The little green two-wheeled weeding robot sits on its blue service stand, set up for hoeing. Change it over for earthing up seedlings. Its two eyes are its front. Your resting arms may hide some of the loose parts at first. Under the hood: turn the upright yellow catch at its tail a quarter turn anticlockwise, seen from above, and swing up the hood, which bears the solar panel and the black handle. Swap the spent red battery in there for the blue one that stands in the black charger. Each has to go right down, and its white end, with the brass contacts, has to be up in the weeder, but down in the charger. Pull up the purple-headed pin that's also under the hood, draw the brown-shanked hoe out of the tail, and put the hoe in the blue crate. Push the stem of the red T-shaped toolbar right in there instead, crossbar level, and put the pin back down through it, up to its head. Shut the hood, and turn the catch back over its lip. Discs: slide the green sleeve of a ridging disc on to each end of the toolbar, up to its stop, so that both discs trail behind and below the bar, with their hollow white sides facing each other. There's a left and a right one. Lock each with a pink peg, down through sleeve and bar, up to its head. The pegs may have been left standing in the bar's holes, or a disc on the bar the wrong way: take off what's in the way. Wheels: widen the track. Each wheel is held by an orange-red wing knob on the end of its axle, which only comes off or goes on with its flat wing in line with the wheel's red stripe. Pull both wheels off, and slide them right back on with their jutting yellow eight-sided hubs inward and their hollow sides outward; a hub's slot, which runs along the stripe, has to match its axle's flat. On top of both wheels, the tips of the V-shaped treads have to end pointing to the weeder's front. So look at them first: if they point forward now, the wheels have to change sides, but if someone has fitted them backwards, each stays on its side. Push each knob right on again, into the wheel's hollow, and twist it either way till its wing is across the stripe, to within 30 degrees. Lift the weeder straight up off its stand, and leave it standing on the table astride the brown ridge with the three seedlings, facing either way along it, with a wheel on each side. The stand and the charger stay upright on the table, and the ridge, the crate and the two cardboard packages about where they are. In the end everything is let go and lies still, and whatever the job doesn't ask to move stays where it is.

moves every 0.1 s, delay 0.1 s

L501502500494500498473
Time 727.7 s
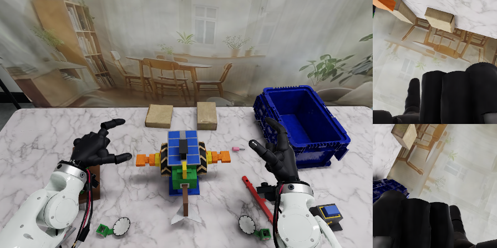C548 R548624346420480557446481418091e578619213 L452641354581548533471484594095e415619225

L502504500489500496473
L501502501488499495469
L501501502487499495480
L501501501486500495478
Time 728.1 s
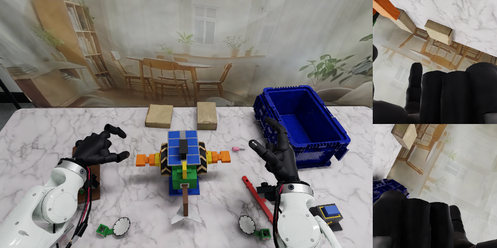C548 R548624346420480557446481418091e578619213 L453644353584548524470504595045e415619227

L502500502485500494487
L501501502484499494495
L501501503485499495500
L501501503484499494500
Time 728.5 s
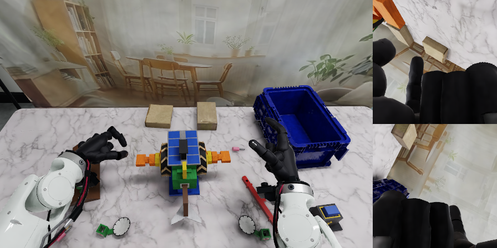C548 R548624346420480557446481418091e578619213 L453646353588545514471529591031e415618230

L501501503484499494500
L500502503484499494500
L501502502483499494500
L501503502482499494500
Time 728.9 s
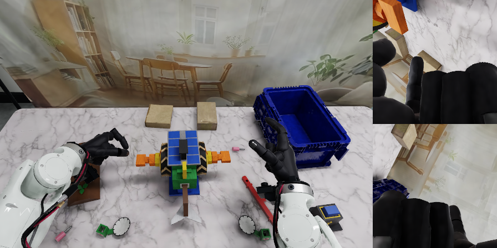C548 R548624346420480557446481418091e578619213 L454648353592539504474554580031e415617237

L502503503483499494500
L501503503483499494500
L502503503483499494500
L501504503482499494500
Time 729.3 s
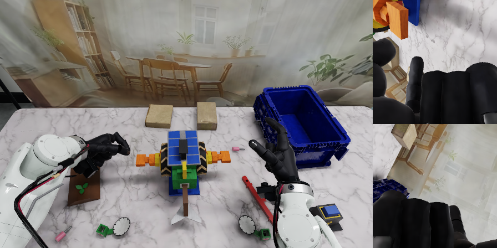C548 R548624346420480557446481418091e578619213 L455650354595530497479574563031e415615246

L501504503482499493500
L501504503483499494500
L502504503482499494500
L503504502482499493500
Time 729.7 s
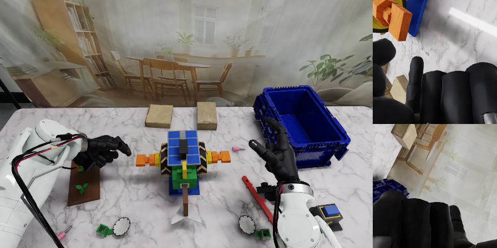C548 R548624346420480557446481418091e578619213 L455652354598519492486590541031e415611256

L502504503482499493500
L502504503482499494500
L502504503482499494500
L502504502482498494500
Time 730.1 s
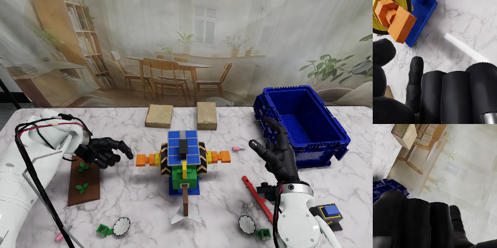C548 R548624346420480557446481418091e578619213 L456654354599507489495599516031e417606266

L502504502481498494500
L502501502489499496500
L501499503
hold
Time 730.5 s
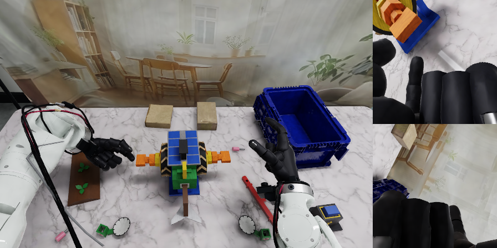C548 R548624346420480557446481418091e578619213 L456655355600499491501600500031e419600274

hold
hold
hold
L508499495
L514498491
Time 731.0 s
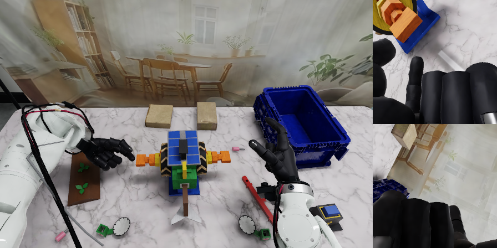C548 R548624346420480557446481418091e578619213 L458654354600499491501600500031e419601273

L510500492
L508500494
L509500495
L509500495
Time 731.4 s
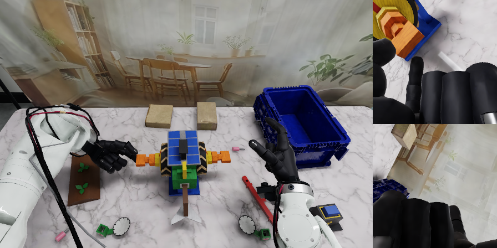C548 R548624346420480557446481418091e578619213 L462654352600499491501600500031e420604270

L507500496
L507500498
L507500498
L506500498
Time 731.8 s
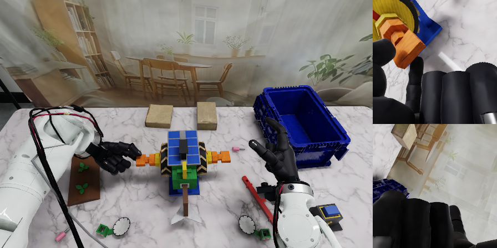C548 R548624346420480557446481418091e578619213 L465654350600499491501600500031e420605269

L503501499500501500482
L501501500500501500482
L500500500500500501494
hold
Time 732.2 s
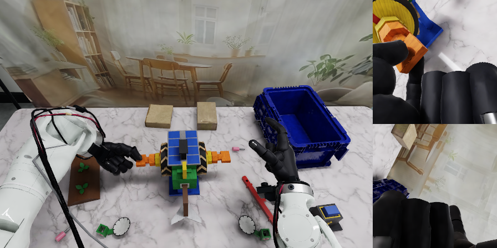C548 R548624346420480557446481418091e578619213 L466654350599499490501600500013e420606269

hold
L499502499
L499501499500500500494
L499501500500500500494
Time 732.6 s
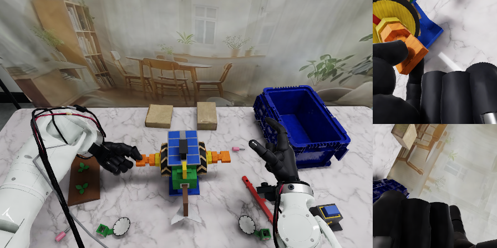C548 R548624346420480557446481418091e578619213 L466654350599499490501600500011e420606269

hold
hold
hold
L499500500508500500500
L499499500517500501500
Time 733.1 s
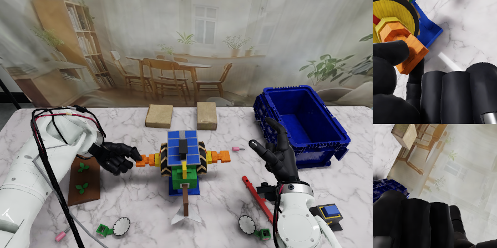C548 R548624346420480557446481418091e578619213 L466654350599500490500600504011e420607266

L500500499520499501500
L500500499519499500500
L500500498519500500500
L500500498519500501500
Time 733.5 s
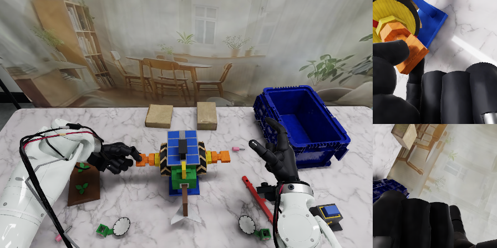C548 R548624346420480557446481418091e578619213 L466654351599505490499594533011e420614256

L500500498519499501500
L500500498519499500500
L500500498519500500500
L499501499519500500500
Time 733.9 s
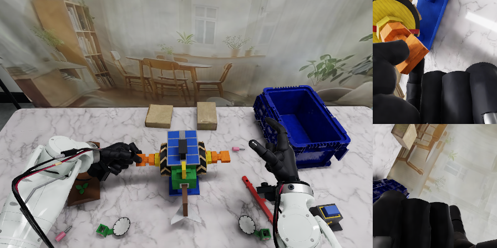C548 R548624346420480557446481418091e578619213 L466653351599509492497581558010e422618246

L500501499519500500500
L499501498519499501500
L499501498519499501500
L500501498519499500500
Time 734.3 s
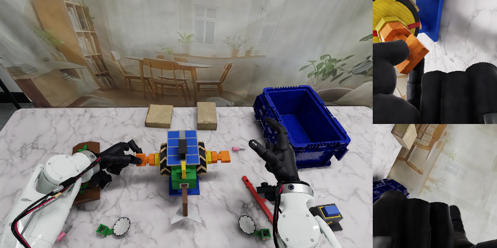C548 R548624346420480557446481418091e578619213 L466653351599512495496561579010e423620239

L499501498518499500500
L499502499518500500500
L499502499519500501500
L499502499519499501500
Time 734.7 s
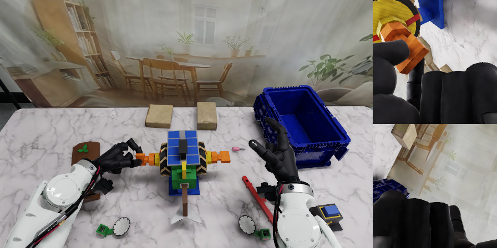C548 R548624346420480557446481418091e578619213 L466653350599514499496535593010e425622235

L499502499518499500500
L499502499518500500500
L500502500518500500500
L500502500518499500500
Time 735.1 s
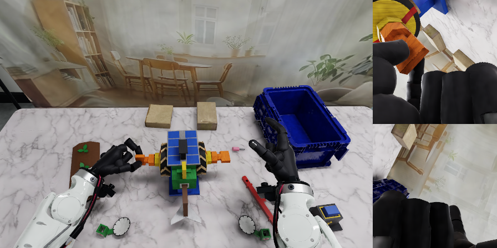C548 R548624346420480557446481418091e578619213 L466653350599515503495508600010e426622235

L500502500510499500500
L501502501
hold
hold
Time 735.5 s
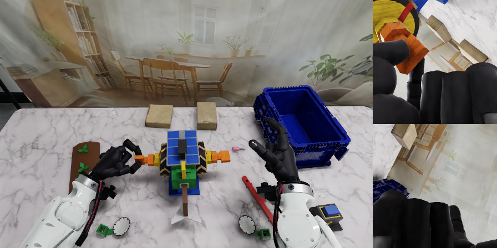C548 R548624346420480557446481418091e578619213 L466653350599515506494499600010e427622236

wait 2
L501501500498501500500
L501501500496501500500
L492500499
L485499498
L482500499
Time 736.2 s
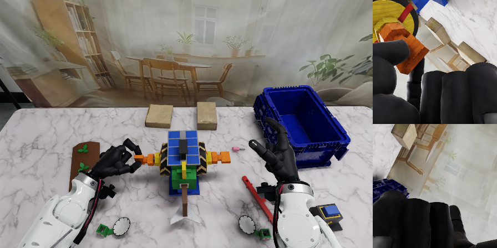C548 R548624346420480557446481418091e578619213 L463653350599515504495502600010e426622237

L489500500
L491499500
L491497500500500500505
L489498500
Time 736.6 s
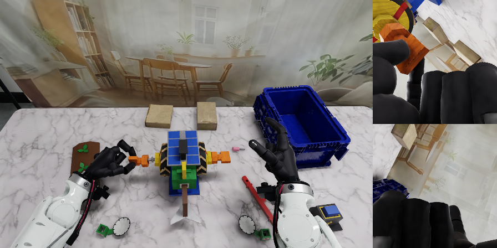C548 R548624346420480557446481418091e578619213 L460654350599516504495503600010e424621236

L490498500
L491498500
L491498500
L492498501
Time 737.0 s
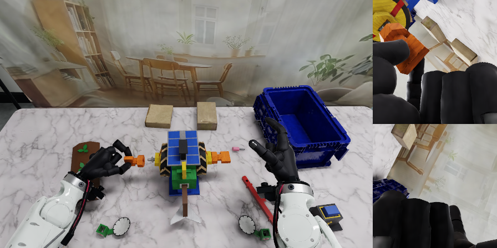C548 R548624346420480557446481418091e578619213 L457654349599516504495503600010e423621237

L495498501
L497498501e494498500
L498497501e494498500
hold
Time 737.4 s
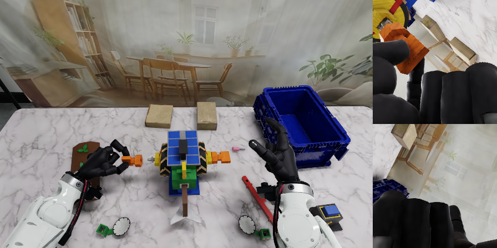C548 R548624346420480557446481418091e578619213 L455654349599516504495503600010e422620237

hold
L499498501
L500498500
hold
hold
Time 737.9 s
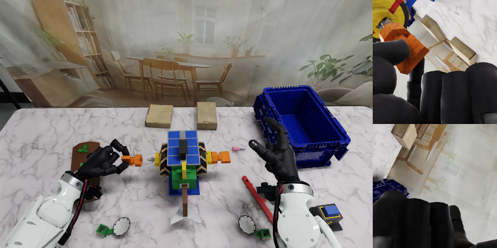C548 R548624346420480557446481418091e578619213 L456653350599516504495502600010e421620237

hold
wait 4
L491494506499502507500
L483488512497505514500
L481483517498505517500
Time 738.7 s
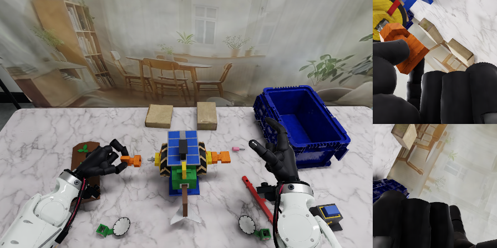C548 R548624346420480557446481418091e578619213 L452652351597525500498506600010e418619238

L484485517499505517500
L490492515499504517500
L492495516500502518500
L496498515500501518500
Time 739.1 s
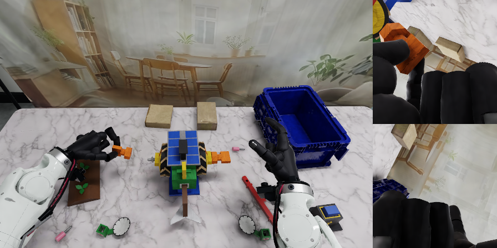C548 R548624346420480557446481418091e578619213 L447649357587548495501508600010e412615243

L497499515500500518500
L499500514500500518500
L501501514501500517500
L502503514501499517500
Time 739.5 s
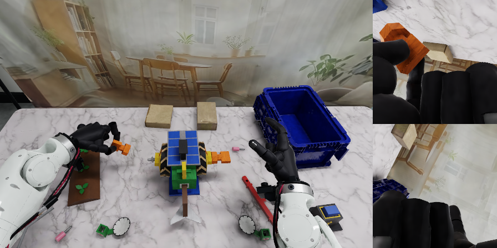C548 R548624346420480557446481418091e578619213 L445650363572569496498508600010e410612247

L502504514501499518500
L503504514501499518500
L503504514501499518500
L505505514501499517500
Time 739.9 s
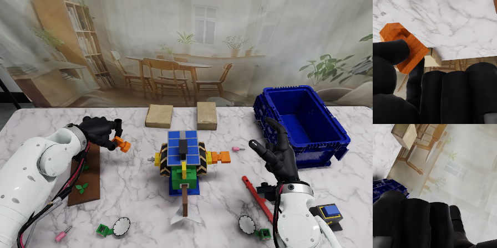C548 R548624346420480557446481418091e578619213 L444653368551586498493507599010e411611251

L505505514501500517500
L505505514501500517500
L504506514501499518500
L505507514501500518500
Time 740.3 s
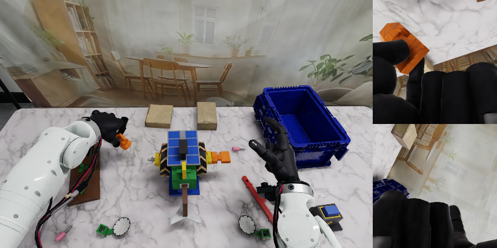C548 R548624346420480557446481418091e578619213 L444656374527596500489503599010e413610257

L506508513501501517500
L505509513501501517500
L505509513501502517500
L505510512502503517500
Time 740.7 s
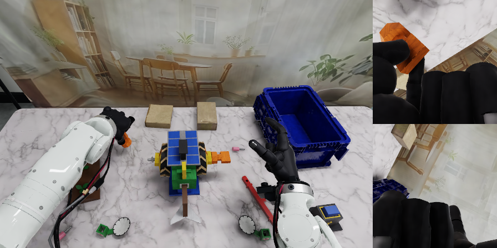C548 R548624346420480557446481418091e578619213 L445660379502600501491499600010e418608263

L505511512502504517500
L505514508501503513500
L504514506501502508500
L502513504500502505500
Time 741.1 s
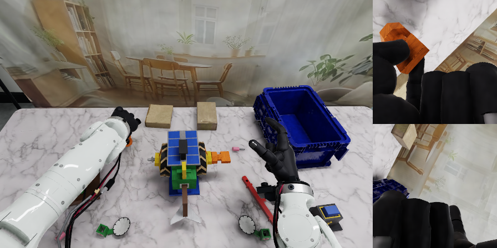C548 R548624346420480557446481418091e578619213 L446665383483598504495495600010e422607268

L501508503500501503500
L501505502
L502506501
L501507500
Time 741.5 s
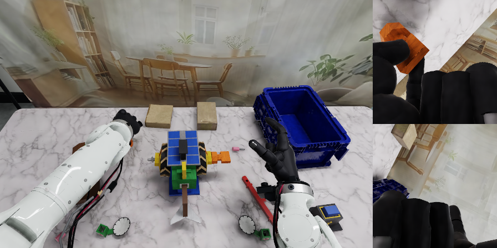C548 R548624346420480557446481418091e578619213 L447668383481598504496495600010e424607269

L501507500
L501507501
L501506501
L501502501
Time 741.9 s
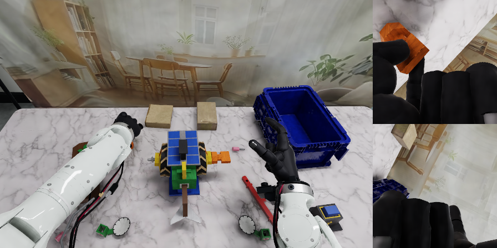C548 R548624346420480557446481418091e578619213 L447671383481598504496496600010e425607270

hold
hold
hold
L501499501500500500525
L500500500500500500525
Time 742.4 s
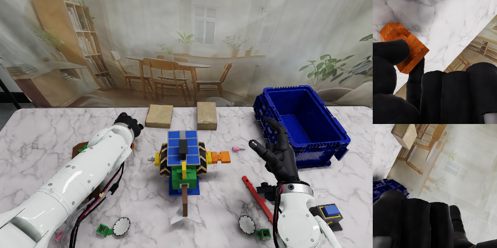C548 R548624346420480557446481418091e578619213 L447671383481598504496495600015e426607270

L500500500500500500513
hold
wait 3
L503493500
L507485499
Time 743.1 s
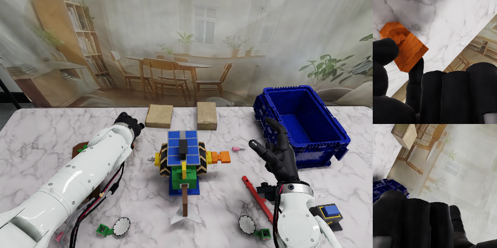C548 R548624346420480557446481418091e579619213 L447670383480598503495496600026e425607270

R497512504502495496482 L510479500
R493524507505490492482 L510479500
R493531509504488490479 L506487500
R493530509504488489487 L502495500
